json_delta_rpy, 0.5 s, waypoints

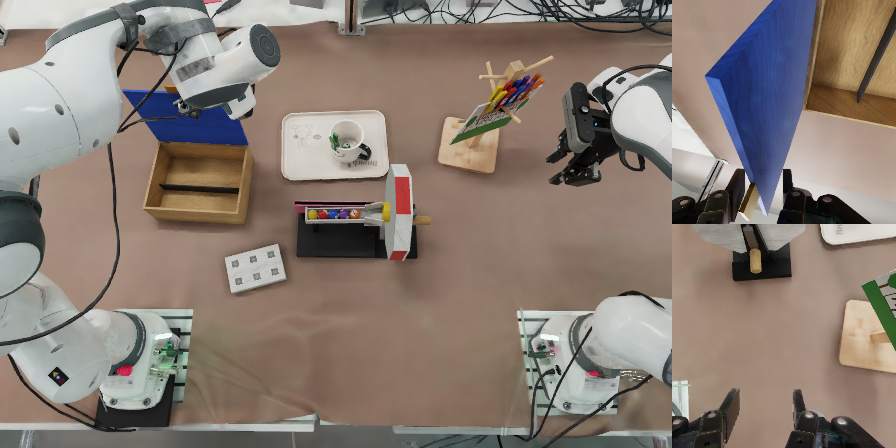R 328 -409 304, -5 22 -97, 99 -8 -7, 45. L 526 394 284, 24 69 -68, -96 6 -27, 32. Camera -43 27 1046, 32 1 -95, 0 -100 -1

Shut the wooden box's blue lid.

{"right": {"position": {"x": 0.0, "y": -0.1, "z": -0.1}}, "left": {"position": {"x": -61.6, "y": 6.4, "z": 0.8}, "rotation": {"roll": -0.2, "pitch": -11.2, "yaw": -0.1}, "grip": 0.38}}
